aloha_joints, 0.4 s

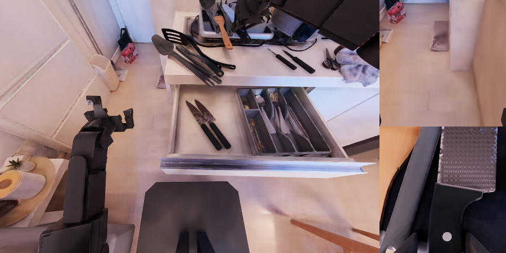R joints -87 27 82 -62 -82 -20 63, 791 -180 67, 51 12 -85, 24 -97 1, 39. L joints -9 -12 11 116 15 -4 -40, 513 300 -104, 93 2 -37, 1 -100 -1, 99. Torso joints 140. Base. Camera 217 25 282, 50 -2 -86, -1 -100 1
[-0.161, -0.214, 0.196, 2.028, 0.266, -0.068, -0.707, 0.99, -1.511, 0.463, 1.428, -1.074, -1.431, -0.355, 1.108, 0.39, 0.140, 0.000, 0.000, 0.000]

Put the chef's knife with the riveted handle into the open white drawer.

[-0.161, -0.214, 0.196, 2.028, 0.266, -0.068, -0.707, 0.99, -1.511, 0.463, 1.427, -1.075, -1.427, -0.355, 1.108, 0.00, 0.140, 0.000, 0.000, 0.000]
